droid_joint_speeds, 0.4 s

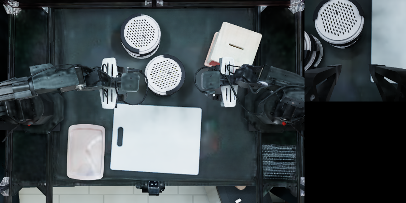R joints -23 -27 45 12 48 -29, 81 -189 146, -1 43 -90, -100 -2 0, 50. L joints 15 -9 27 -7 46 18, 77 96 157, 0 -44 -90, -100 1 0, 51. Camera 2 -5 867, 3 1 -100, 0 -100 -1

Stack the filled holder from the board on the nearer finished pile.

done
